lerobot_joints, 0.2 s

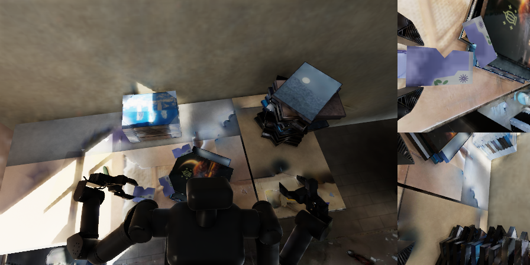R joints 34 -8 -60 -137 -4 41 75, 264 -450 306, 75 30 -59, 36 -93 -2, 103. L joints 33 47 28 -99 -2 -20 -91, 216 386 178, -6 -57 -82, -100 9 1, 63. Camera -101 36 1538, 46 -1 -89, 1 -100 1
{"right_j1.pos": 34.0, "right_j2.pos": -7.9, "right_j3.pos": -59.6, "right_j4.pos": -137.0, "right_j5.pos": -4.4, "right_j6.pos": 40.6, "right_j7.pos": 74.6, "right_grip.pos": 100, "left_j1.pos": 32.7, "left_j2.pos": 47.3, "left_j3.pos": 28.3, "left_j4.pos": -98.8, "left_j5.pos": -1.5, "left_j6.pos": -19.9, "left_j7.pos": -91.1, "left_grip.pos": 61}

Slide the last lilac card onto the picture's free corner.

{"right_j1.pos": 34.0, "right_j2.pos": -7.9, "right_j3.pos": -59.6, "right_j4.pos": -137.0, "right_j5.pos": -4.4, "right_j6.pos": 40.6, "right_j7.pos": 74.6, "right_grip.pos": 100, "left_j1.pos": 40.1, "left_j2.pos": 49.5, "left_j3.pos": 33.5, "left_j4.pos": -107.9, "left_j5.pos": 2.1, "left_j6.pos": -14.5, "left_j7.pos": -89.8, "left_grip.pos": 56}
